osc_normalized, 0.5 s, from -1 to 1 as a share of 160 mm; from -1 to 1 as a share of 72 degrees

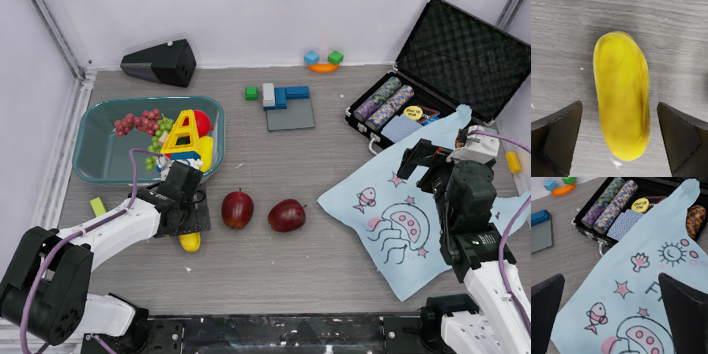R 302 -295 218, 97 -10 -23, -15 -96 -23, 85. L 244 219 31, 46 7 -89, 14 -99 0, 70. Camera -172 14 970, 50 2 -87, 0 -100 -2

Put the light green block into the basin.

[0.000, 0.000, 0.000, 0.000, 0.000, 0.000, -0.99, 0.011, 0.054, 0.321, 0.005, -0.011, 0.018, -0.64]
